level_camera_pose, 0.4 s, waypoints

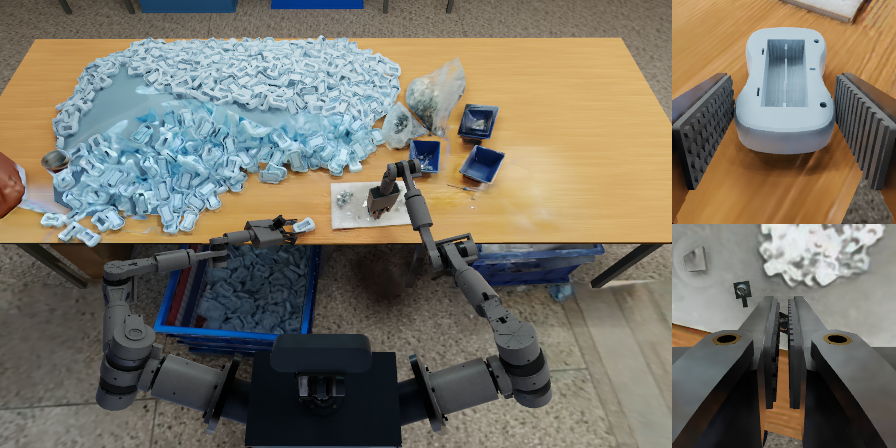R 145 1261 797, -5 99 15, 95 0 31, 4. L -145 1275 751, 71 54 46, 54 0 -84, 51. Camera 1306, 0 86 52, 100 0 0
R536815449495599515595500531004 L464819438571554546554500416051

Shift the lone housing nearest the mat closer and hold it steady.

R537817449495599515595500531000 L467819439573554542550500413046
